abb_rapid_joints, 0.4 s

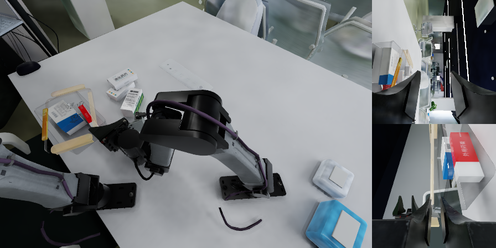R joints 73 132 49 81 26 90, 194 264 86, 68 73 -2, 0 -3 -100, 14. L joints 99 92 30 60 81 -89, 133 516 203, 95 30 -1, 0 2 100, 50. Camera -83 -2 552, 52 -6 -85, -7 -100 3
T_ROB_R: MoveAbsJ [73.1,132.0,49.4,81.2,26.1,89.8], vmax, fine, tool0;
T_ROB_R: g_MoveTo 14.0;
T_ROB_L: MoveAbsJ [98.6,92.3,30.1,60.3,81.2,-89.1], vmax, fine, tool0;
T_ROB_L: g_MoveTo 49.6;

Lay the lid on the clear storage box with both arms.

T_ROB_R: MoveAbsJ [73.3,132.3,49.4,81.3,26.1,89.8], vmax, fine, tool0;
T_ROB_R: g_MoveTo 0.0;
T_ROB_L: g_MoveTo 50.1;
